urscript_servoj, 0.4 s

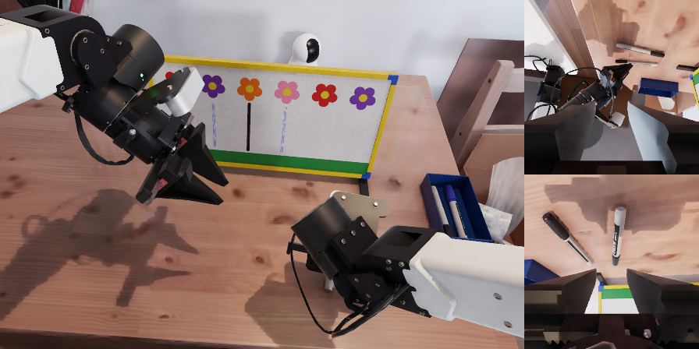R joints 44 91 45 -22 32 48, 290 -139 73, 61 -12 -79, 19 98 -1, 37. L joints -23 101 91 -69 47 64, 288 53 218, -16 -72 -67, 98 -7 -17, 33. Camera 2 -11 586, 65 1 -76, 5 -100 3
servoj([0.7713, 1.5824, 0.7931, -0.3852, 0.5618, 0.8438]) # right
rq_move(146) # right
servoj([-0.3956, 1.7580, 1.5876, -1.2087, 0.8140, 1.1188]) # left
rq_move(158) # left

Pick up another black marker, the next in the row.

servoj([0.7991, 1.6013, 0.7942, -0.3681, 0.5973, 0.8726]) # right
rq_move(143) # right
servoj([-0.3978, 1.7660, 1.5968, -1.2151, 0.8138, 1.1257]) # left
rq_move(155) # left
